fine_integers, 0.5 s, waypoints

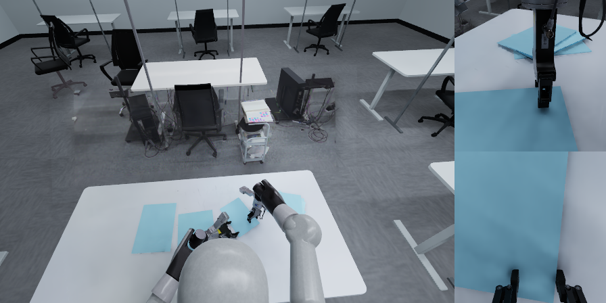R 539 -147 23, -8 11 -99, 56 -82 -13, 44. L 483 -27 17, 48 -70 -54, -82 -57 0, 69. Camera -45 -22 1183, 70 2 -71, 1 -100 -2
53851,-14740,2332,-28798,-8965,620,4425,48258,-2708,1731,21401,-11249,11751,6940

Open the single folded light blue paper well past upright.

54264,-15165,2324,-28774,-8954,594,4455,48252,-2709,2218,21431,-11255,11723,6940
